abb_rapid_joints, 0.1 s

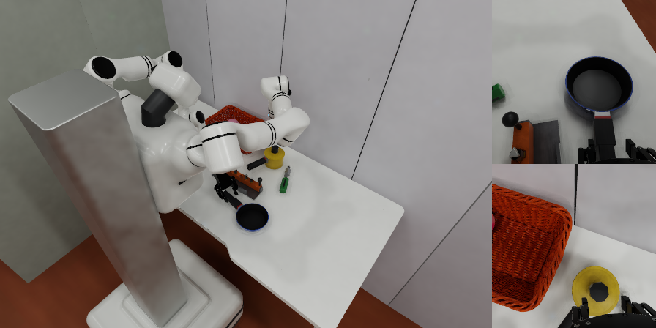R joints 69 97 -116 -58 -124 -80 202, 463 -97 140, 24 10 -97, 37 -93 0, 49. L joints -80 -102 8 -87 -14 6 119, 185 -87 47, -8 -57 -82, -99 14 0, 45. Camera -392 -618 1027, 55 43 -72, 62 -79 0
T_ROB_R: MoveAbsJ [69.2,96.5,-116.4,-58.4,-124.2,-80.3,201.6], vmax, fine, tool0;
T_ROB_R: g_MoveTo 49.5;
T_ROB_L: MoveAbsJ [-80.0,-102.1,8.5,-86.6,-14.3,5.5,119.1], vmax, fine, tool0;
T_ROB_L: g_MoveTo 45.2;

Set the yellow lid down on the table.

T_ROB_R: g_MoveTo 50.0;
T_ROB_L: MoveAbsJ [-80.3,-99.9,8.2,-89.2,-14.2,6.1,119.1], vmax, fine, tool0;
T_ROB_L: g_MoveTo 46.5;
